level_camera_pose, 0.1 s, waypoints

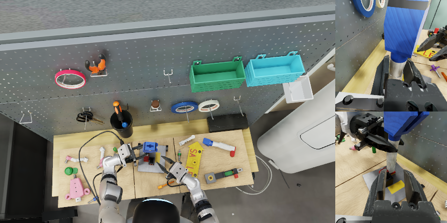R -21 1113 201, -77 18 61, 62 0 79, 28. L -77 1104 249, 91 15 39, 37 15 -92, 24. Camera 1257, 1 93 36, 100 -1 0
R495778300423518561562500579028 L481776312591515539537515408024

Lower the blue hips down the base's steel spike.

R495778300423518561562501579028 L481776312591515538536514408037
